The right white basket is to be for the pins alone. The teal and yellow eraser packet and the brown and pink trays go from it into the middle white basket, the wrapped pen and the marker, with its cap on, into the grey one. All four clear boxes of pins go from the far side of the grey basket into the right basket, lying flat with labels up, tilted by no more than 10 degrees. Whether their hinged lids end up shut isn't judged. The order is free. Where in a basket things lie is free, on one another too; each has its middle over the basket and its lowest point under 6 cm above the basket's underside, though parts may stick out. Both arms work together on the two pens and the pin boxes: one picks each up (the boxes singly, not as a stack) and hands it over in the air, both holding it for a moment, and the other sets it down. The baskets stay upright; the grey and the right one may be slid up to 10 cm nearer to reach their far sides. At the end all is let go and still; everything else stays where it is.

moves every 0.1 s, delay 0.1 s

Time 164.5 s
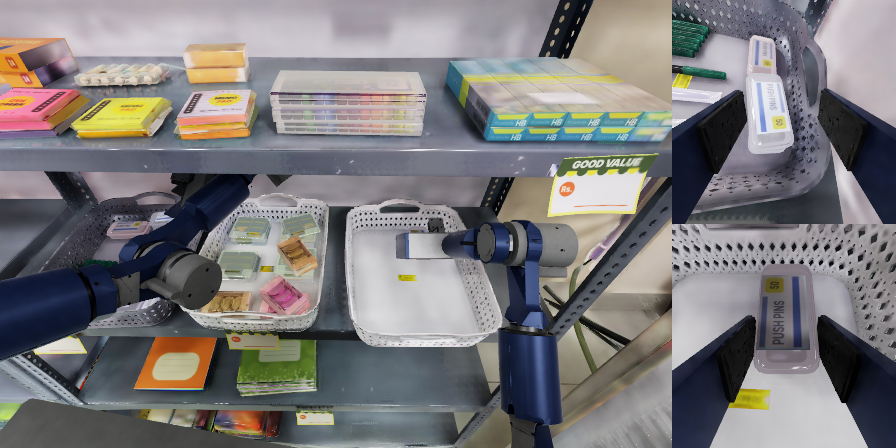C542 R550623374500573568600500501044e561610266 L407613400423562516498473596057e443575321 E510542

R500517505 L499516498493502492500
R500514504 L499518499492502491500
R501509503 L499517499493502490500
R500505501 L498511500495501492500
L499508500496501495500
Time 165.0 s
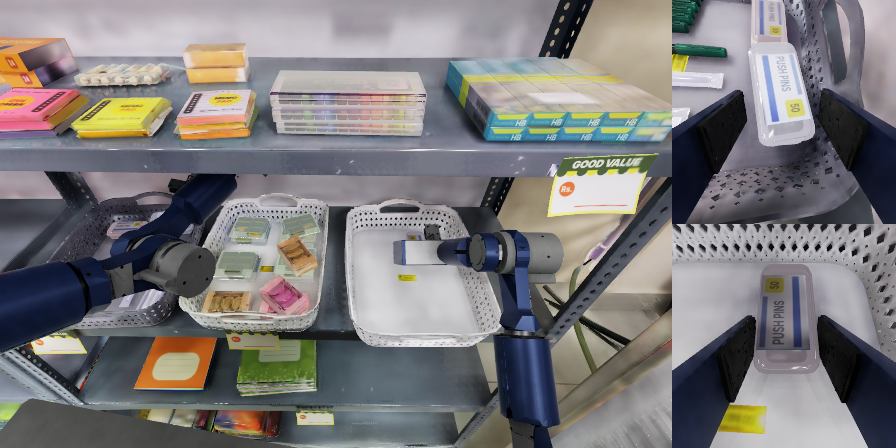C542 R550629376500573568600500501044e562612265 L406622399434575510498486599057e441574322 E510542

L500503500
hold
hold
hold
R500499500500500500514 L500499500500500500460
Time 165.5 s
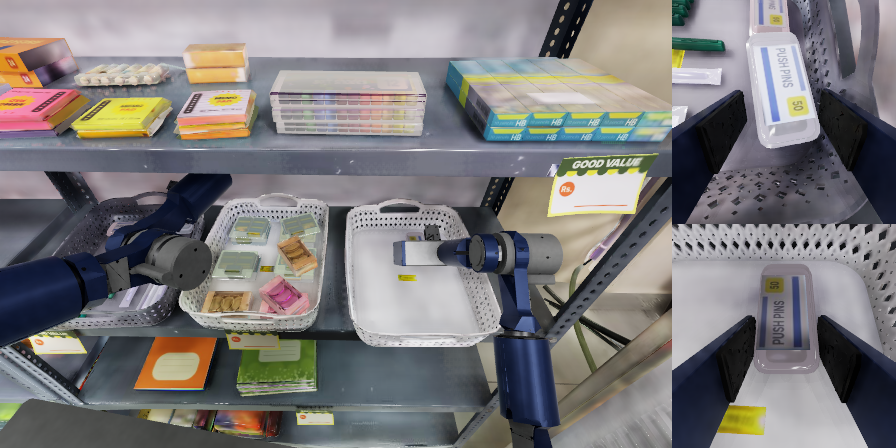C542 R550629376500573568600500501044e562612265 L406623399437577508499488599057e440572323 E510542

R500499500500500500514 L500499500500500500460
R500500500500500500509 L500500500500500500460
L500500500500500500460
L500499500500500500460
hold
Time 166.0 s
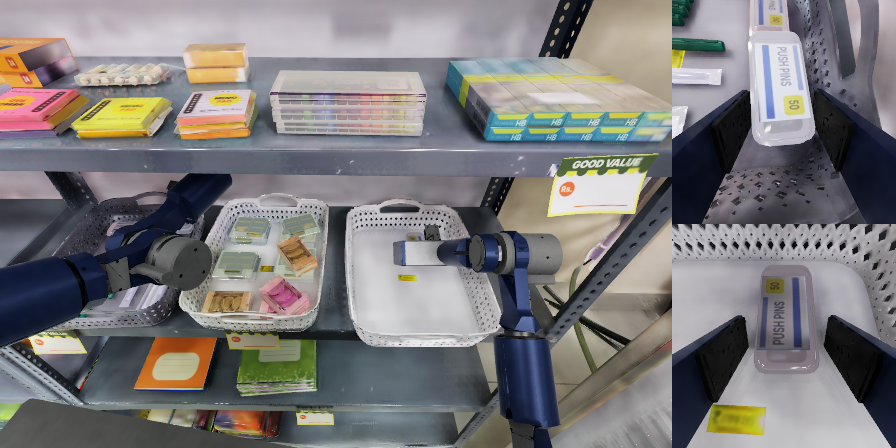C542 R550629376500573568600500501059e562612265 L406623399437577508499488599046e440573323 E510542

R500494498 L500499500
R500489497 L500497501501500501490
R493479493502493497500 L500487500504500506490
R486471490504486495500 L500478499507500510490
R472468488507474489500 L505474500513508509490
R479481492505481491500 L506482498511509505490
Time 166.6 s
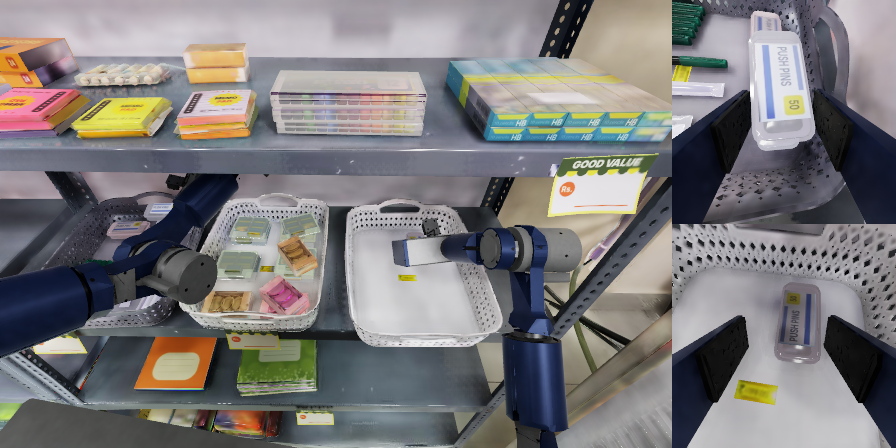C542 R545620372492571570598493518059e564612266 L406616399430570517503479598046e441579319 E510542

R476482491506478491500 L508483492514512506490
R460473486512463484500 L518476491517527510490
R452471483516458481500 L527483485514537512490
R448477481521459480500 L533494481503541517490
R446480481525461481500 L537501479494542523490e461543460
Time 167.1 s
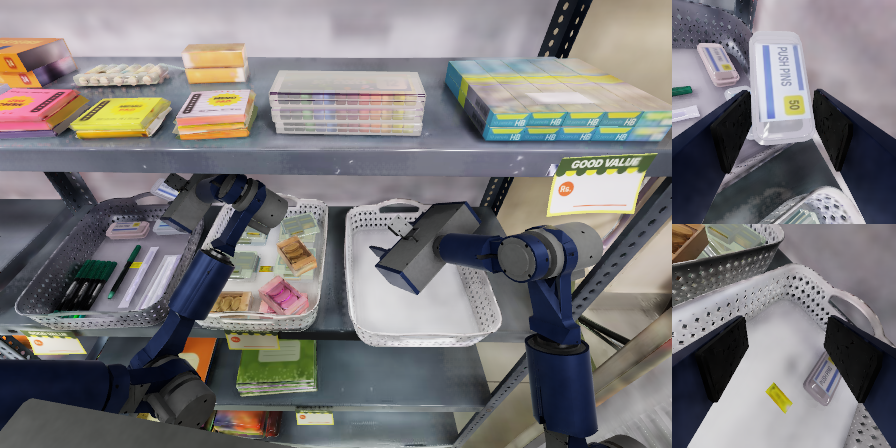C542 R524606365465559573563458565059e576614269 L417604395440548565553463576046e439611298 E510542

R447483481525463482500 L538504479492542524490e455531470
R448483481526464483500 L539504479491542525490
R463487486519475488500 L539503479491542525490
R478492492512486493500 L539503479491543525490
R489495496506493496500 L539502479492543525490
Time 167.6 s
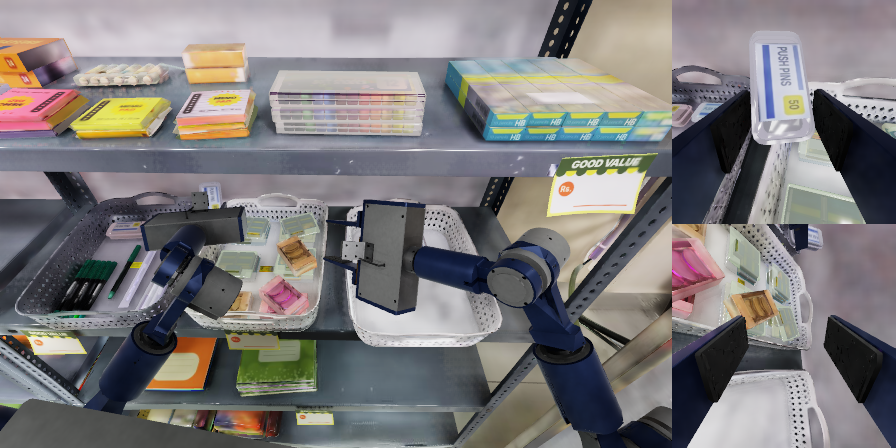C542 R499597355437543565505419559059e590613273 L438605384486543589599510511046e416625285 E510542

R498499499 L538501479493542525490
L540498478500542524490
L541495477506543523490
L542495476509543523490
L542494476512543522490e454469519
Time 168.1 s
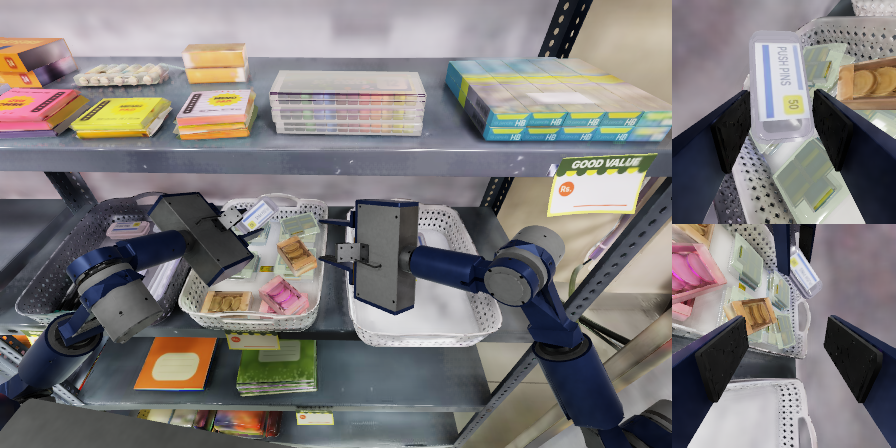C542 R497596354435542564501417556059e591612274 L461604373535551579560553440046e391617294 E510542

L540494476512541520490e461462523
L540494477511540519490
L528495484509530515490
L517495490506519509490
L508497496503508504490
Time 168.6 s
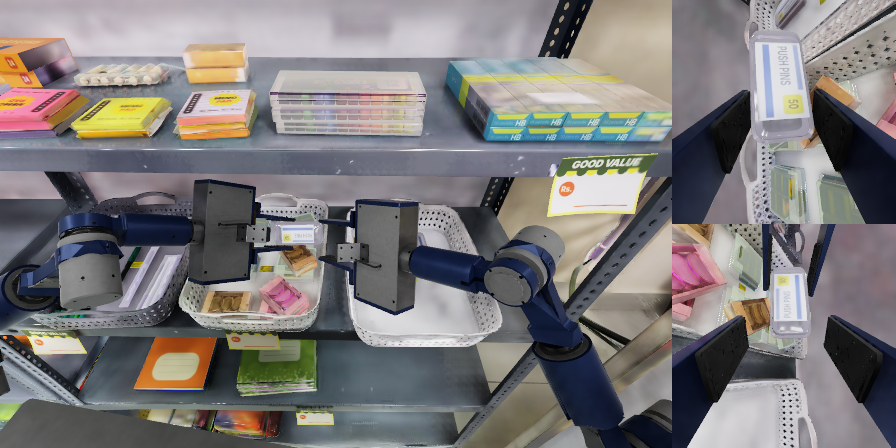C542 R497596354435542563501417556059e591612274 L481601362564555553490575434046e374598305 E510542

L502498500
hold
hold
hold
R497502504500500501500
R494504507500501502500
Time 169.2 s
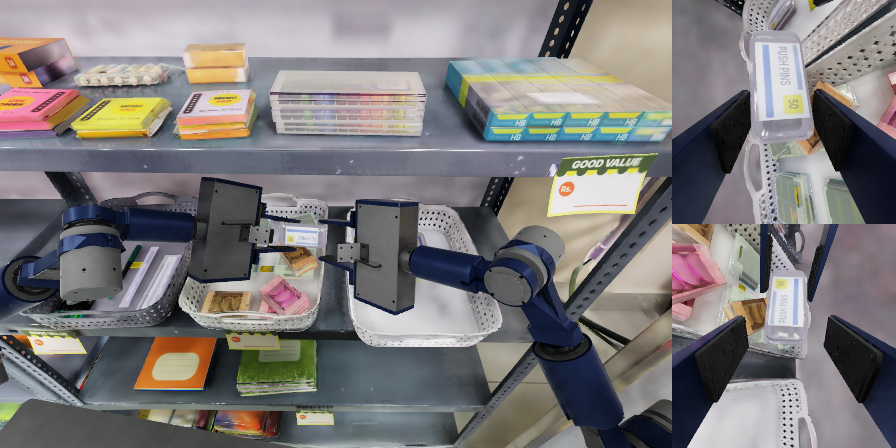C542 R497596355435542564502417556059e591612274 L482601361565556552486575436046e373596307 E510542

R488507512501502502500
R483510517501502503500
R487508513
R491505509500501502500
R495502505
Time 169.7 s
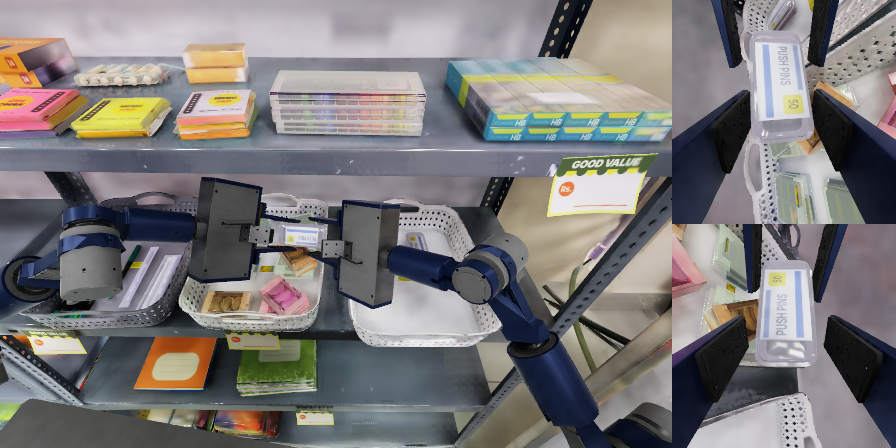C542 R491600361435539566507417556059e587612273 L482601361565556552486575436046e373596307 E510542

hold
hold
hold
R500500500500500500460
R500500500500500499460
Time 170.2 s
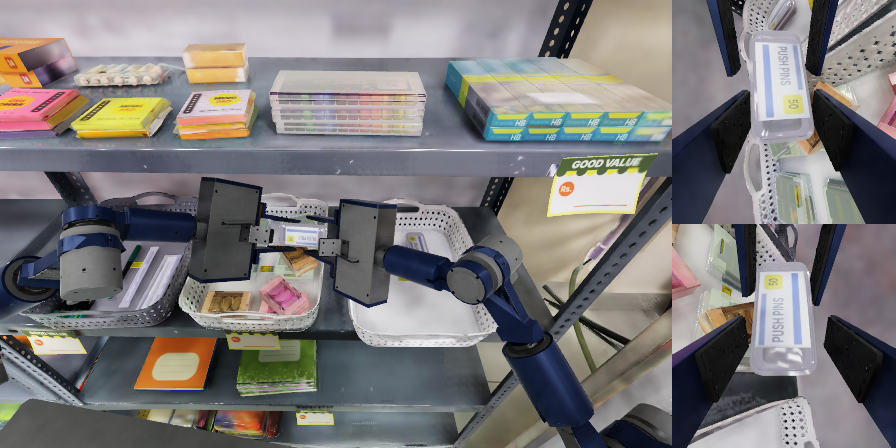C542 R490601362435538566508417555051e586613273 L482601362565556552486575436046e373596307 E510542

R500499500500500500460
R501499500500500500460
R500500500500500500460
hold
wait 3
L500499500500501500514
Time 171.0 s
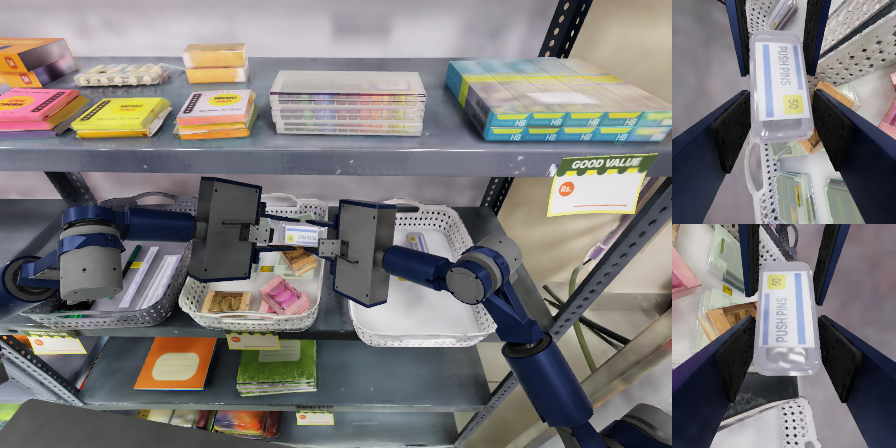C542 R490601362435538566508417556044e586613273 L482601362565556552486576436045e373596307 E510542

L500499500500501500512
L500500499499500500505
hold
hold
hold
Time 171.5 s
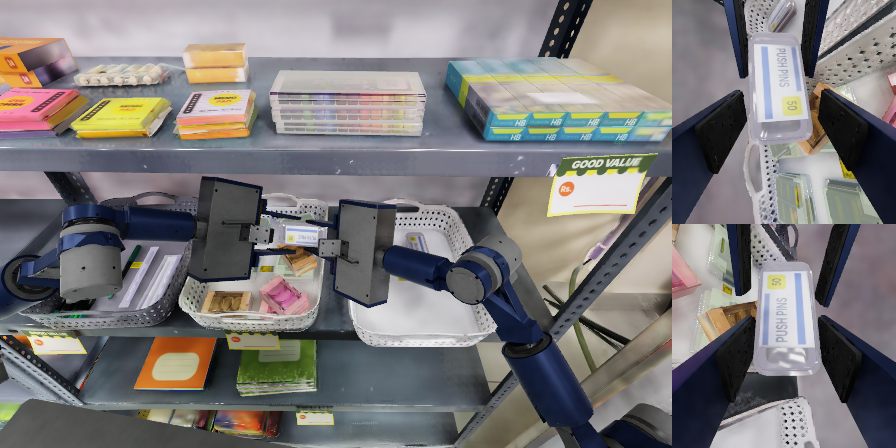C542 R490601362435538566507417555044e586613273 L482601361565556551486575436057e373595307 E510542

hold
R503499500 L497497498
R505500500 L493494495
R517503503495506503490 L483493496498493497500
R529505506491511506490 L475493498495487494500
R539507510485522512490 L468502509490475488500
R544509514479531518490 L463509519487464483500
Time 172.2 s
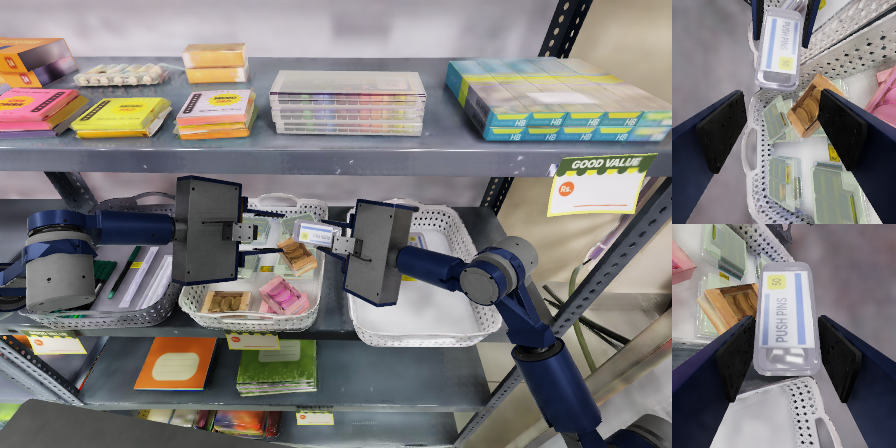C542 R500603364442541570522425562044e584614270 L474598360561554558503571430056e372598303 E510542

R545509515478535520490 L462512522485460481500
R545509515478537520490 L462513523484459480500
R538516513480538520490 L462511523487459479500
R533523511481539520490 L462510523489459478500
R528528508482537519490 L463507522495460475500
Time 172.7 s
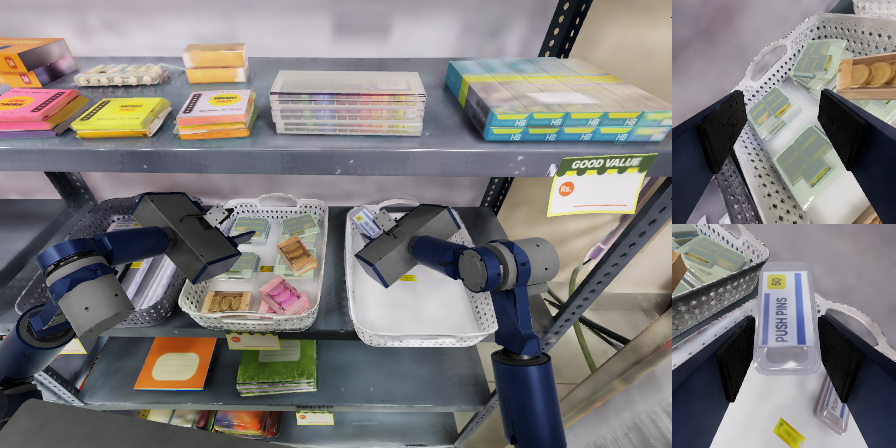C542 R524610373477557579584471545044e563613263 L452604372527555579577537448056e388616294 E510542

R523530507483536518490 L464503521501460474500
R515523505487526513490 L465503520504460474500
R505508501495509504490e496492506 L481501511503478486500e524509487
R503506501497507504490 L481501511503478486500
R504506501497506503490 L469500518506464477500
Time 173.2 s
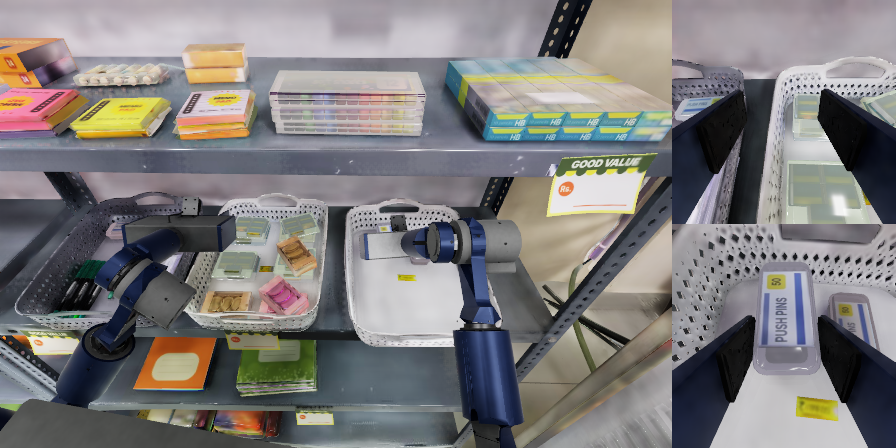C542 R532622375498572569600498505044e549604263 L435606382494548588600498508056e409625286 E510542

L465501519507460475500
L465501520506460474500
L466500520506460474500
L469505517502459479500
L472511515496459482500
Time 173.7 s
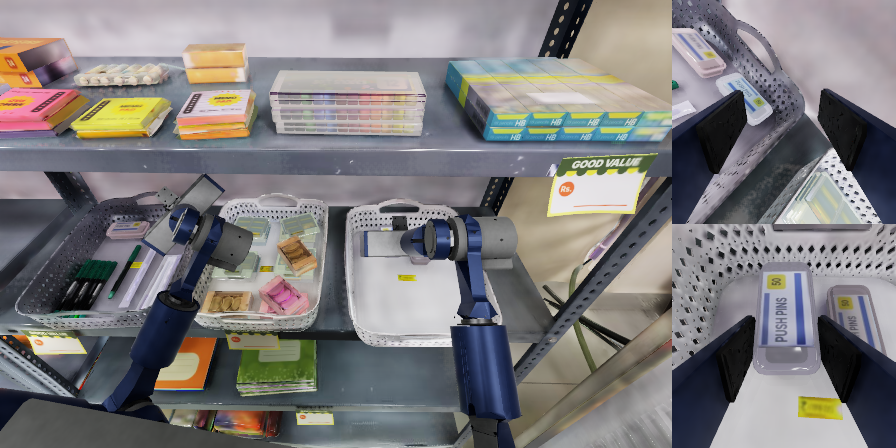C542 R533623375499573568600500502044e548603263 L416607392452550572556454569056e432618291 E510542

L479518512488461488500
L485521509482465493500
L493511504488480496500
L496503503492488498500
L495509503491486498500
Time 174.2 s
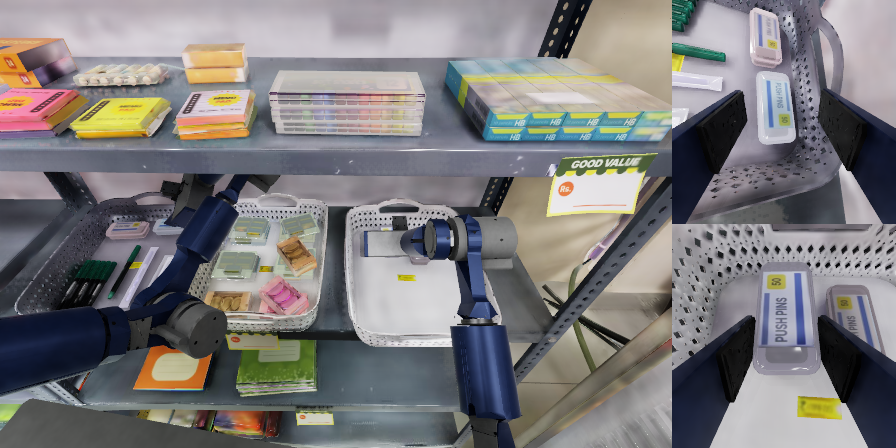C542 R533623375499573568600500502044e548603263 L407617396432570524498466594056e444591313 E510542

L497503502495493498500
L499497502
hold
hold
hold
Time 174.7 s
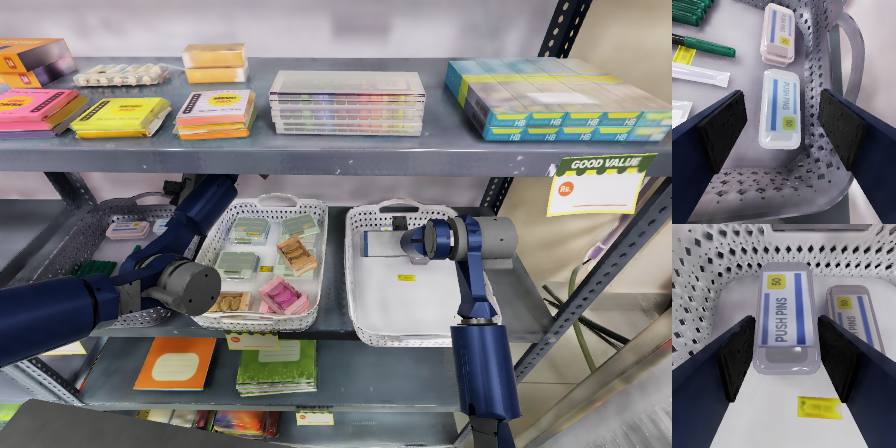C542 R533623375499573568600500502044e548603263 L405619397432572513489472595056e442580320 E510542

hold
R500503500 L500503501499500499500
R501506501 L500505502498501498500
R500512501 L501511503495504495500
R500517500500501500490 L500516504492505492500
R500514500 L500517503490505491500
R500509500 L500517502490506490500
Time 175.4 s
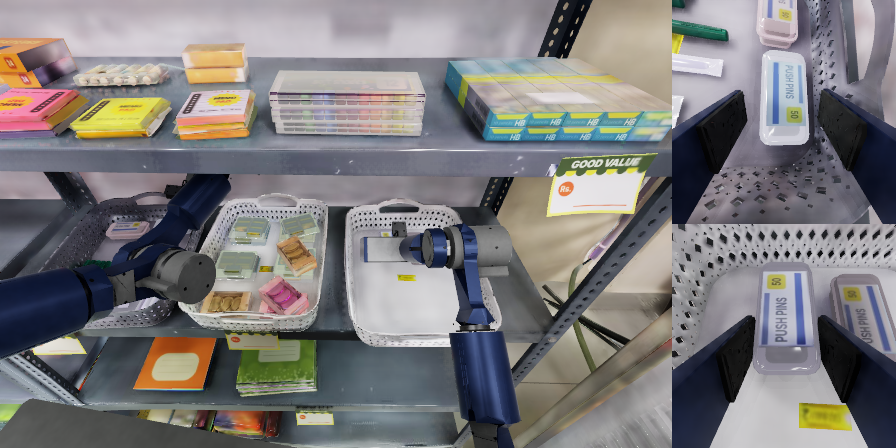C542 R533628376499573568600500501044e549605262 L406625398440579509493483598056e440577322 E510542

R500504500 L500512501493505492500
L500507500495503495500
L500503500498502498500
hold
hold
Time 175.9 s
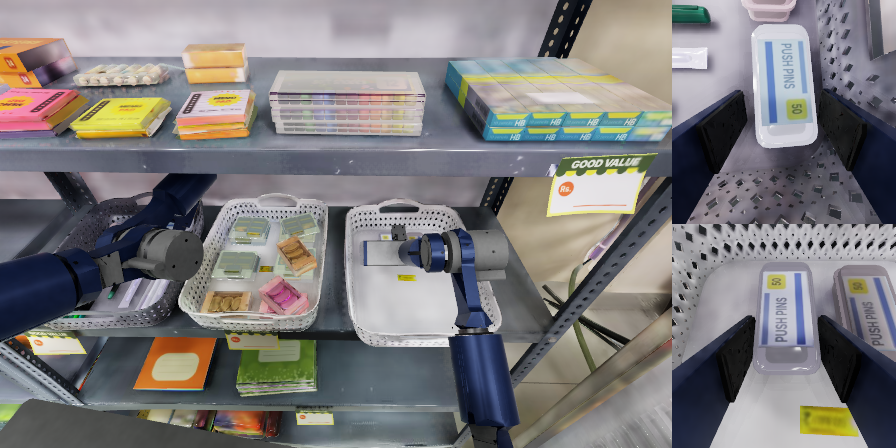C542 R534629376500573568600500501044e549606262 L406630398449586505498492600056e436572324 E510542

hold
hold
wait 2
R500500500500500500514 L500500500500500500460
R500500500500500500514 L500500500500500500460
R500500500500500500509 L500500500500500500460
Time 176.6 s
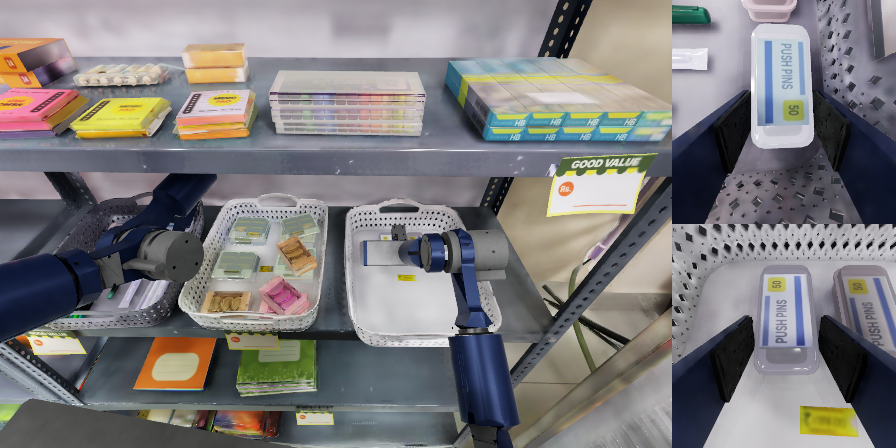C542 R534629376500573568600500501054e549606262 L405630398449586505498493600044e436573324 E510542

L500500500500500500460
L500500500500500500460
hold
R500494500 L500499500
R500489500 L500498500
R494476498502496497500 L499490500502499506490
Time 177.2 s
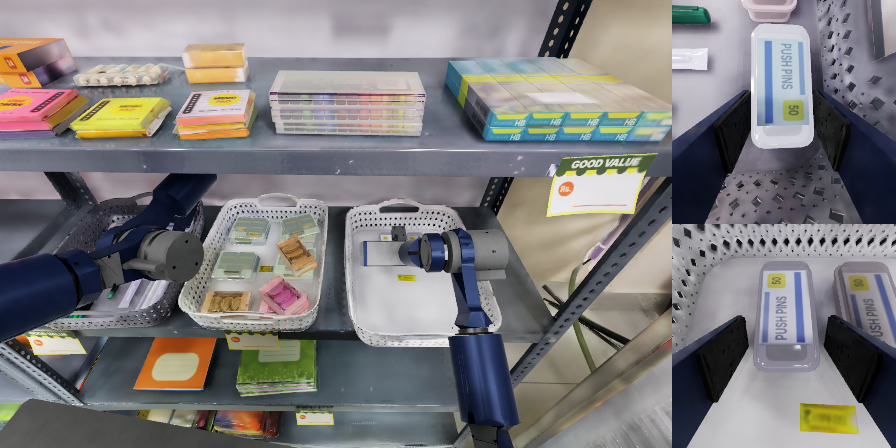C542 R533629376499574568600500501059e550606262 L405630398449586505498493600044e437574324 E510542

R489465495505491494500 L499481500504499512490
R478460491509482489500 L503474499508507513490
R468458486512475484500 L505469498511515514490
R458468481512474482500 L507475495513524511490
R474488488506486490500 L506487494508520505490
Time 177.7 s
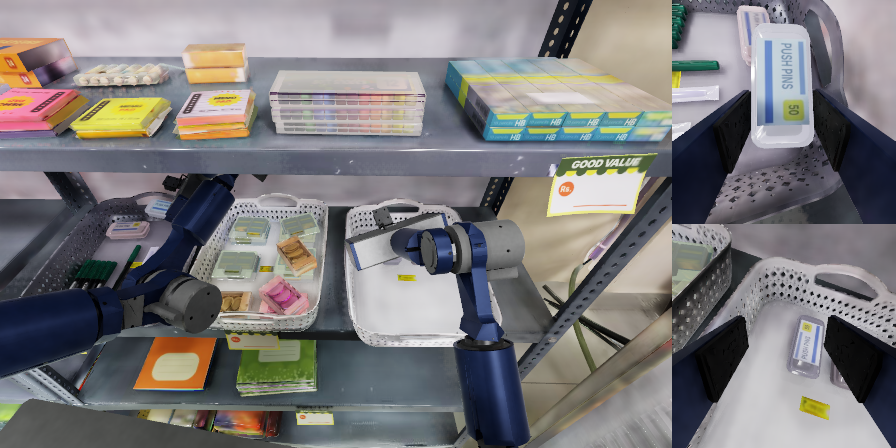C542 R522609371491563577593478529059e551607262 L407616399435571527517479596044e441589315 E510542

R472490487507485489500 L508486492510525504490e485551464
R453488479511476481500 L514479491512539508490e473561453
R442490475511474479500 L517484486509543512490
R443491475511475480500 L521491482504542518490
R443490474512474480500 L525497479502542522490
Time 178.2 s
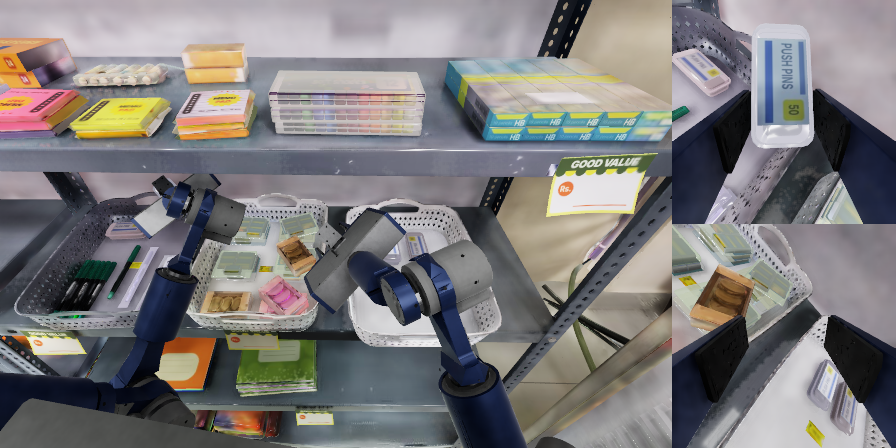C542 R498603360476553581563445555059e556609262 L414606394459553574576475560044e430617293 E510542

R446488475513476480500 L526498478501541523490
R449486477513478481500 L527499477500541525490
R463488484510484486500 L527499478500541525490
R477490490508491492500 L526499478500541525490
R490495495504496496500 L527498477500541525490
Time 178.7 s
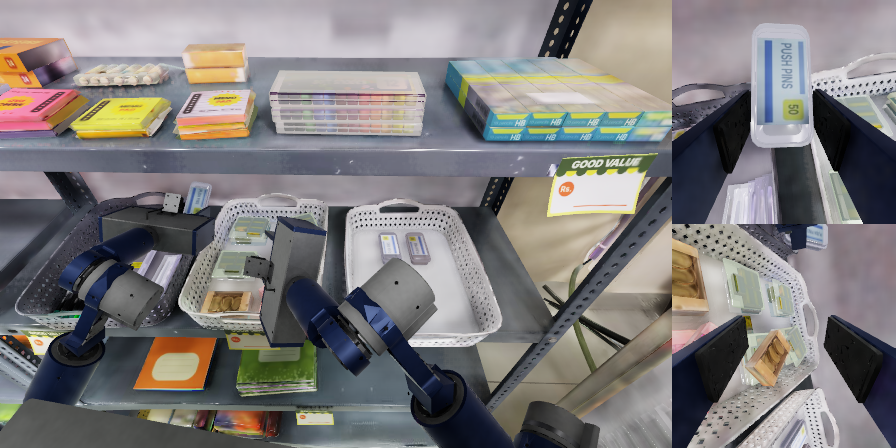C542 R472597347460546580519419556059e557606267 L429604382506544590597518485044e396624280 E510542

R498499499 L526497477500541525490e428463511
L526497477501541525490
L525496476502541524490
L526496476507540521490
L526496477512539518490
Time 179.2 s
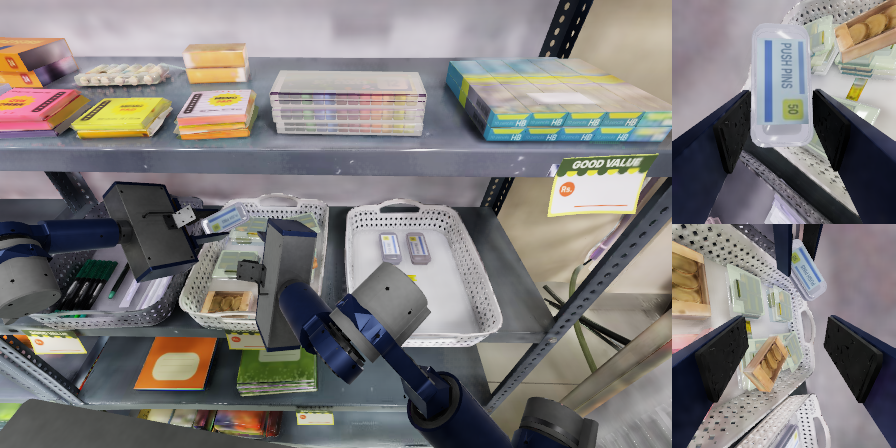C542 R471597346459545580515418554059e557605268 L445602370548555568540555427044e360602285 E510542

L526498476517536514490
L526498476520535509490
L519500483514526505490
L511500489508516503490
L505499495504507502490
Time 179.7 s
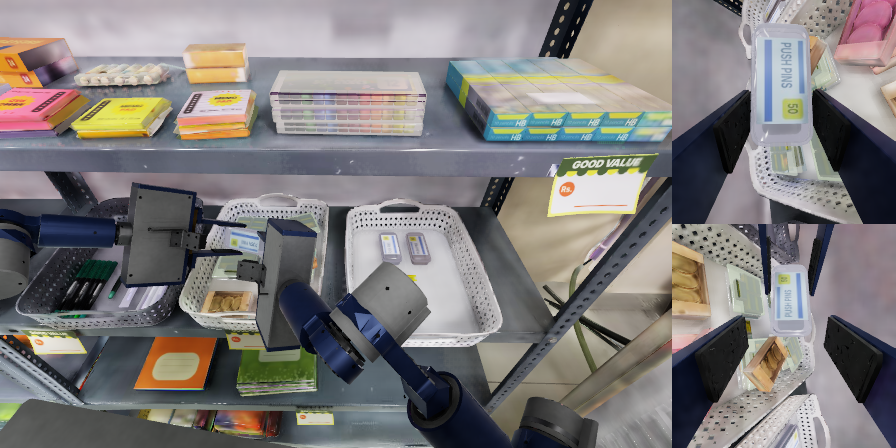C542 R471596346459545580515418554059e557605268 L458602359572552547482578441044e347585284 E510542

hold
hold
hold
hold
R498502505
R496504509501500501500
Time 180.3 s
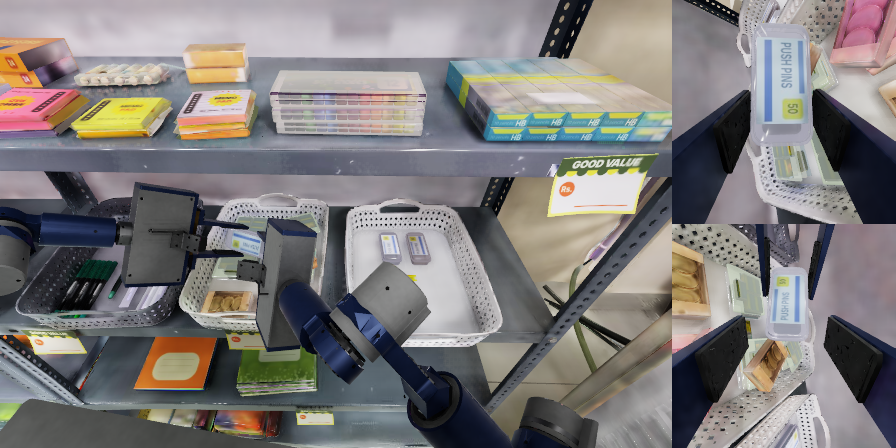C542 R471597347460545580515417554059e556605268 L458602358573552545479579443044e346583284 E510542

R493506516502501502500
R490509521502502503500
R493508517
R495505511
R497502506
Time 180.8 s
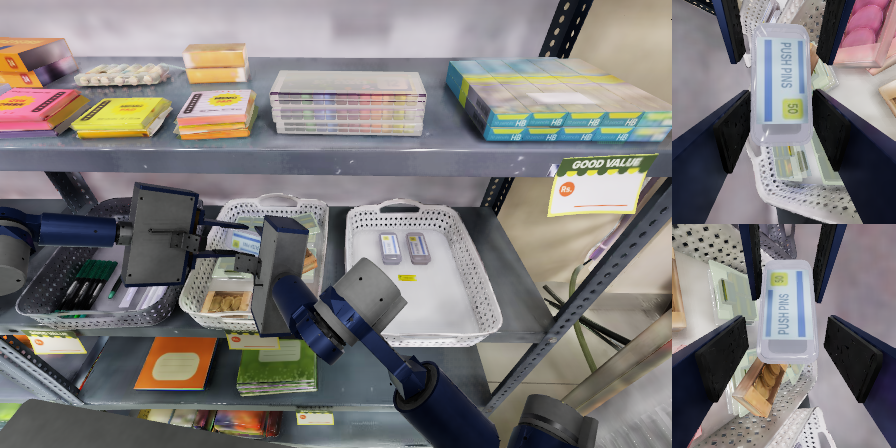C542 R467601355460542581519417552059e556604268 L458602358573552545479579443044e346583284 E510542

hold
hold
hold
hold
R500500500500500501460
R500500500500500501460
